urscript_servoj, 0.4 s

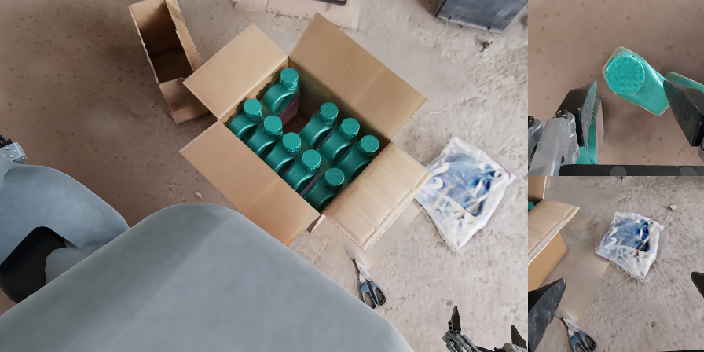R joints -123 68 71 136 27 -27 -30, 300 -328 386, 79 22 -58, 29 -96 2, 101. L joints 60 32 73 -105 -70 -27 13, -10 585 286, 19 -8 -98, -34 -94 1, 55. Camera 82 8 1184, 24 17 -96, 58 -81 0
servoj([-2.1405, 1.1914, 1.2318, 2.3787, 0.4768, -0.4723, -0.5155]) # right
rq_move(0) # right
servoj([1.0484, 0.5535, 1.2797, -1.8295, -1.2161, -0.4791, 0.2314]) # left
rq_move(116) # left

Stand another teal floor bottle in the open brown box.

servoj([1.0384, 0.4972, 1.2927, -1.8023, -1.2185, -0.4814, 0.1970]) # left
rq_move(68) # left
